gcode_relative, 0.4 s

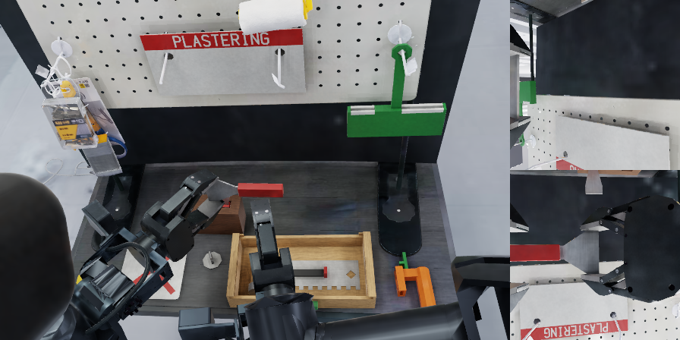R 442 -100 245, 98 21 1, 0 -4 100, 50. L 498 -17 242, 81 -58 -1, -1 -3 100, 60. Camera 9 -202 883, 63 14 -76, 8 -99 -12

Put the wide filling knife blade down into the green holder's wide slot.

T1 G91 G1 X-0.8 Y-1.0 Z-0.6 A-1.4 B-0.4 C-0.2 S49.9
T2 G91 G1 X-1.4 Y-1.6 Z0.5 A-1.5 B0.3 C-0.1 S47.4
